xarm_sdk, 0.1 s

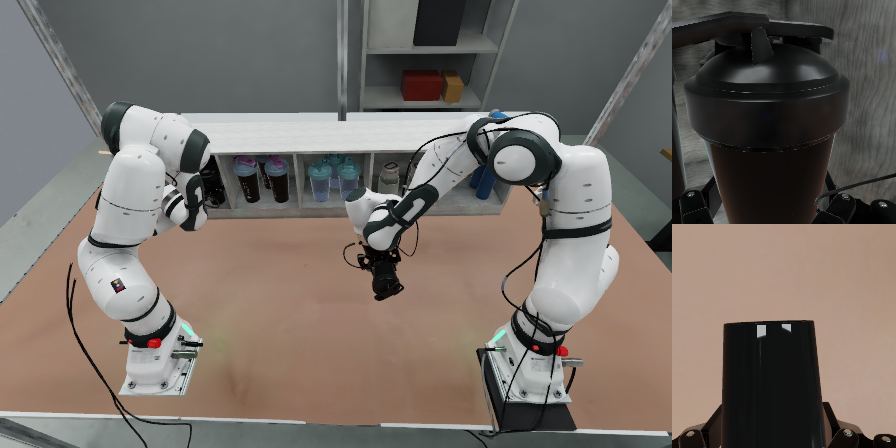R 267 -152 32, -9 -34 -94, 4 -94 34, 77. L 620 538 135, 93 -30 -22, -31 -95 -1, 77. Camera -441 -3 967, 71 2 -70, 2 -100 -1
right.set_servo_cartesian([267.0, -151.9, 32.5, 160.3, 5.7, 0.2])
right.set_gripper_position(742)
left.set_servo_cartesian([619.9, 538.5, 134.9, -178.3, -77.0, -19.6])
left.set_gripper_position(739)

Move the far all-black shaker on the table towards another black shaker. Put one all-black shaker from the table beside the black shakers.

right.set_servo_cartesian([266.9, -151.9, 32.5, 160.2, 5.8, 0.2])
right.set_gripper_position(850)
left.set_servo_cartesian([619.7, 539.4, 134.3, -177.5, -77.4, -20.3])
left.set_gripper_position(850)
